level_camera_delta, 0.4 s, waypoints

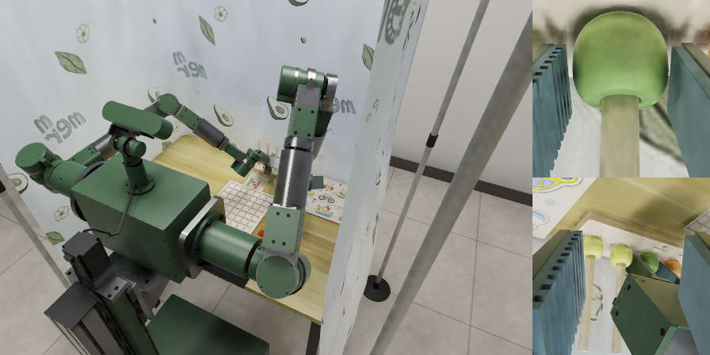R 96 871 934, -7 70 71, -99 0 -11, 33. L 42 963 1164, 31 70 64, -90 0 44, 33. Camera 997, 0 67 75, 100 0 0

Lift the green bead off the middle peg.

R500500500500500500499 L500500500500500500483
